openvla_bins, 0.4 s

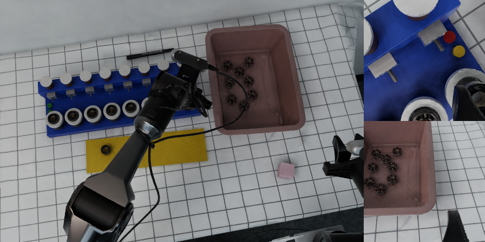R 339 41 741, -6 -62 78, 100 -8 1, 37. L 15 -67 919, 16 -3 99, 90 41 -14, 24. Camera 953, 0 -30 -95

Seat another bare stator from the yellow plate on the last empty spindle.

128 128 128 128 128 128 96 128 128 133 126 127 128 37
